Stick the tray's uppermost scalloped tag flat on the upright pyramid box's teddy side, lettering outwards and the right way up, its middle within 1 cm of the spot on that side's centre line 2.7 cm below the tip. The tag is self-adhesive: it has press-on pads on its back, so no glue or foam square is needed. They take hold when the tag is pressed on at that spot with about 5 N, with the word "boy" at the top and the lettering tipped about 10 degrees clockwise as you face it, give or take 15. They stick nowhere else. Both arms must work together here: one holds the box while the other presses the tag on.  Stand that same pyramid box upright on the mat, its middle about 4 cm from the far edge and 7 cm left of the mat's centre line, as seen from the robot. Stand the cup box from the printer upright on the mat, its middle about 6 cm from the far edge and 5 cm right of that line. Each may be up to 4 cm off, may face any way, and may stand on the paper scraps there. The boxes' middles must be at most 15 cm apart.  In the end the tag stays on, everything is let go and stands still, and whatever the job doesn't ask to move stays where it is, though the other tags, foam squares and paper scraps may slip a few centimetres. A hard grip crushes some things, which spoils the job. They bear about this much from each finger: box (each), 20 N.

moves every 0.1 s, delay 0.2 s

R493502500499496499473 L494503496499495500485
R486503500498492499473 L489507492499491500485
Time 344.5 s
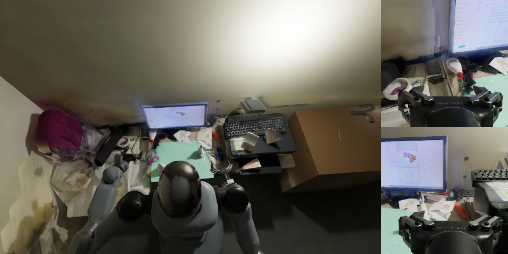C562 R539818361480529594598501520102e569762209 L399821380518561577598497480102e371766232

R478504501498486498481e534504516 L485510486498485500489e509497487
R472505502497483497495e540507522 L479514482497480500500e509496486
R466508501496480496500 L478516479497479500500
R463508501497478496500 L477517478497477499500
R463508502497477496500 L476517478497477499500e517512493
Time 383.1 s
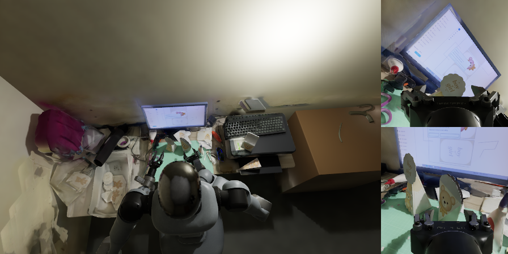C562 R488837384465548580592500540064e592800277 L441821377528500596565427481096e393783224

R501495497
hold
hold
hold
hold
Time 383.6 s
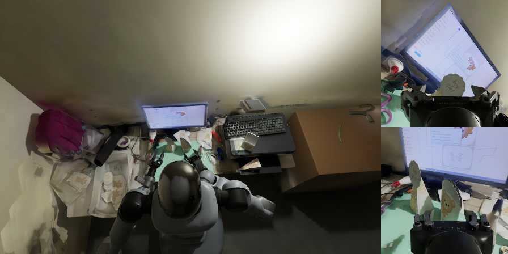C562 R489832381463549579591500542064e595797276 L441821377528500596565427481096e393783224

hold
hold
hold
hold
hold
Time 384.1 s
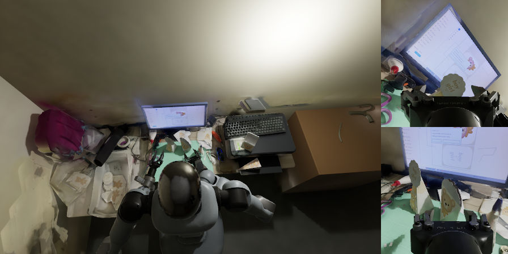C562 R489832380464549579591500542064e595797276 L441821377528500596565427481096e393783224

hold
hold
hold
hold
hold
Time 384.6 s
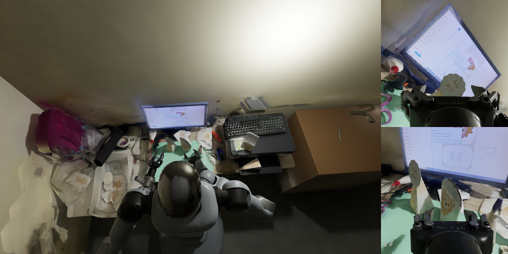C562 R489832380464549579591500542064e595797276 L441821377528500596565427481096e393783224

done
